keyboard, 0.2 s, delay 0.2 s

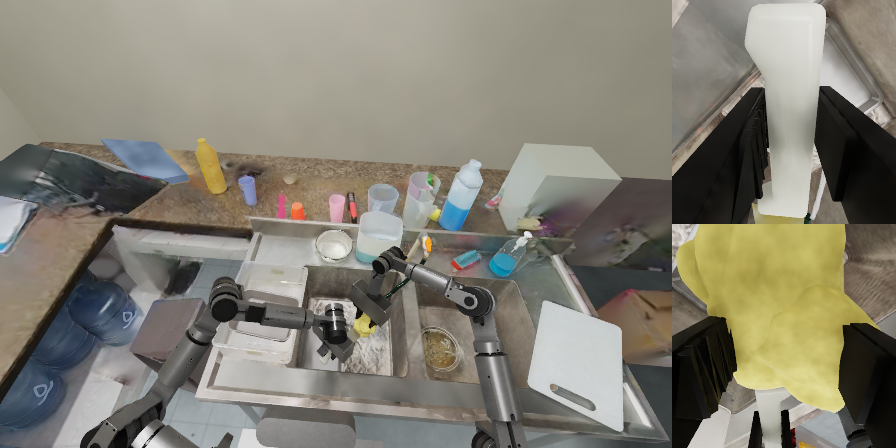R 123 1001 470, -7 99 -12, 68 -4 -73, 49. L 6 1031 378, -1 100 0, -70 -1 72, 25. Camera 1123, 1 73 69, 100 -2 0

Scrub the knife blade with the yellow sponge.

R> d17 f2 w18 x42 L> x25
